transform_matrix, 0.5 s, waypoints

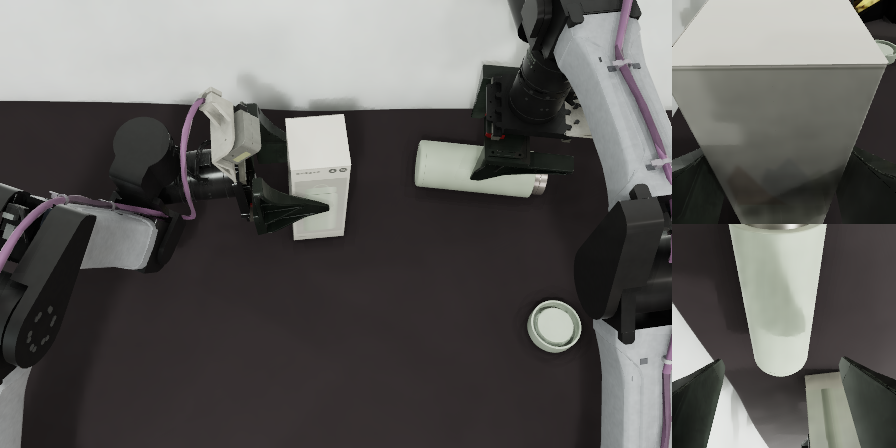R 464 -209 97, -1 0 -100, -99 10 1, 86. L 412 -3 98, 10 -99 5, -99 -10 1, 68. Camera 5 -3 849, 42 -3 -91, -1 -100 3
right matrix: -0.100 -0.995 -0.011 0.464 -0.995 0.100 0.005 -0.209 -0.004 0.011 -1.000 0.097; gripper: 0.086
left matrix: 0.008 -0.995 0.104 0.412 0.049 -0.103 -0.993 -0.003 0.999 0.013 0.048 0.098; gripper: 0.068

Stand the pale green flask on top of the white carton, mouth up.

right matrix: -0.100 -0.995 -0.009 0.464 -0.995 0.100 0.005 -0.209 -0.004 0.009 -1.000 0.097
left matrix: 0.011 -0.995 0.103 0.410 0.048 -0.102 -0.994 -0.002 0.999 0.016 0.047 0.096; gripper: 0.087
